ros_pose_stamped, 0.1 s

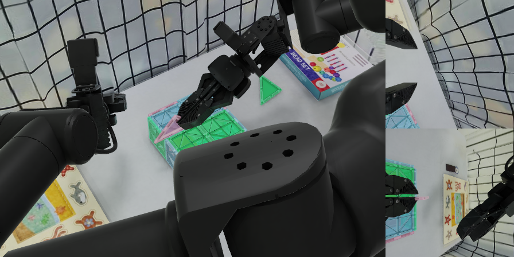R 442 35 117, 1 85 -53, 100 -1 0, 6. L 544 169 161, 70 -33 -64, -43 -91 0, 64. Camera -108 381 872, 53 -36 -77, -56 -83 0
right_pose: {position: {x: 0.4416, y: 0.0351, z: 0.1168}, orientation: {x: -0.621, y: -0.614, z: -0.346, w: 0.342}}
right_gripper: {position: 0.0059}
left_pose: {position: {x: 0.5436, y: 0.1687, z: 0.1611}, orientation: {x: 0.883, y: -0.198, z: 0.416, w: 0.091}}
left_gripper: {position: 0.0642}

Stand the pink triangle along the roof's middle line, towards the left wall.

right_pose: {position: {x: 0.4411, y: 0.0360, z: 0.1108}, orientation: {x: -0.621, y: -0.615, z: -0.345, w: 0.342}}
right_gripper: {position: 0.0000}
left_pose: {position: {x: 0.5437, y: 0.1688, z: 0.1610}, orientation: {x: 0.883, y: -0.198, z: 0.417, w: 0.091}}
left_gripper: {position: 0.0656}
